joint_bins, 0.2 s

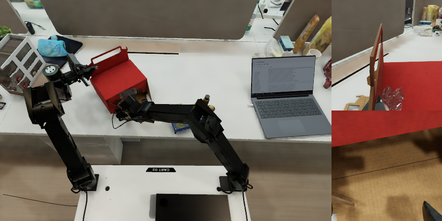R joints 60 131 96 -14 25 26, 350 161 41, 64 30 -70, 41 -91 -1, 89. L joints 23 119 66 55 75 2, 493 331 177, 60 -80 -1, -80 -60 -5, 3. Camera -177 4 869, 53 -1 -85, 0 -100 2

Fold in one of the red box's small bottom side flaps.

126 129 131 125 127 128 254 128 128 128 128 128 128 0
